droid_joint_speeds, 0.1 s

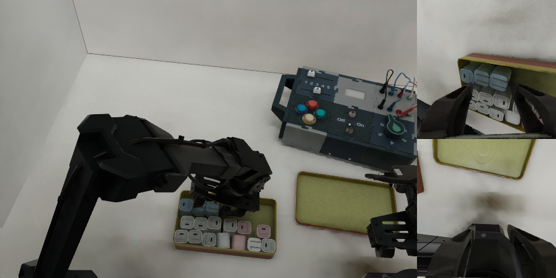R joints -2 -41 71 -1 59 -1, 105 -297 143, 0 0 -100, 1 -100 0, 52. L joints -56 31 16 17 63 -62, 234 44 46, 2 42 -91, -9 -90 -42, 61. Camera -110 44 820, 57 0 -82, 0 -100 0

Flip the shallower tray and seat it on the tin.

[0.00, 0.00, 0.00, 0.00, 0.00, 0.00, 0.22, -0.16, -0.59, 0.46, 0.06, -0.31, -0.25, 0.08]
